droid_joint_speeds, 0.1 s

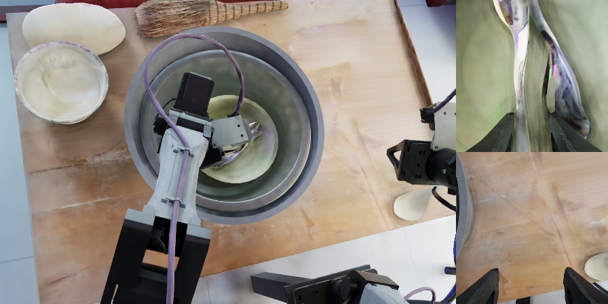R joints -22 68 74 -71 -4 -9, 245 -312 251, 42 -9 -90, -20 -98 0, 47. L joints -25 118 79 -38 26 55, 355 -19 48, 1 -48 -88, -99 -10 4, 26. Camera 177 180 854, 19 -27 -94, -20 -95 23

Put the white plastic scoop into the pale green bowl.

[-0.26, 0.01, -0.22, 0.19, 0.08, 0.15, 0.47, 0.03, -0.29, 0.04, -0.24, -0.06, -0.22, 0.70]
